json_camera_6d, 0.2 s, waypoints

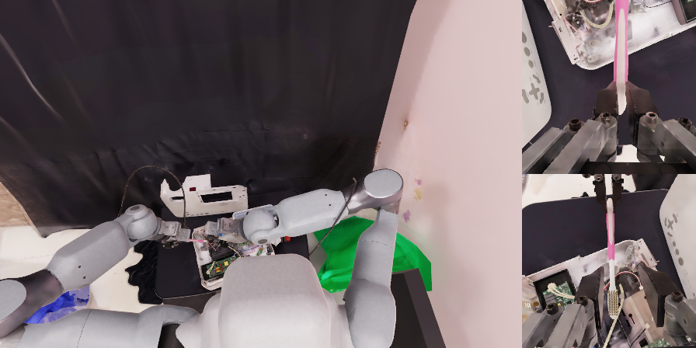R -186 227 1033, -62 26 74, 6 -93 37, 31. L -297 253 1097, 20 37 91, -7 93 -37, 8. Camera 1212, -1 -49 -87
{"right": {"position": [-0.186, 0.227, 1.033], "rotation": [-0.785, -0.274, -0.555, 0.060, -0.926, 0.373], "gripper": 0.031}, "left": {"position": [-0.297, 0.253, 1.097], "rotation": [0.978, -0.006, -0.211, -0.074, 0.927, -0.367], "gripper": 0.008}}

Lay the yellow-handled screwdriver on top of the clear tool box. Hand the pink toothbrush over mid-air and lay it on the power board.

{"right": {"position": [-0.196, 0.232, 1.029], "rotation": [-0.776, -0.284, -0.563, 0.075, -0.928, 0.364], "gripper": 0.030}, "left": {"position": [-0.297, 0.253, 1.097], "rotation": [0.978, -0.005, -0.210, -0.075, 0.927, -0.368], "gripper": 0.000}}
